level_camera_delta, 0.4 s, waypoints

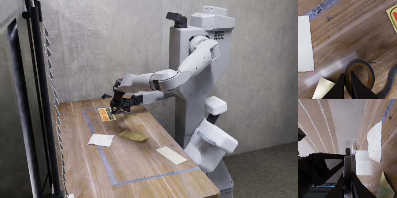R -209 753 1864, -53 1 -84, 0 100 1, 10. L -237 746 1781, -29 96 6, 19 0 98, 9. Camera 874, 0 34 94, 100 0 0

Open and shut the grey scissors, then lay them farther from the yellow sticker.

R489498491499482500490 L496498505500508501491
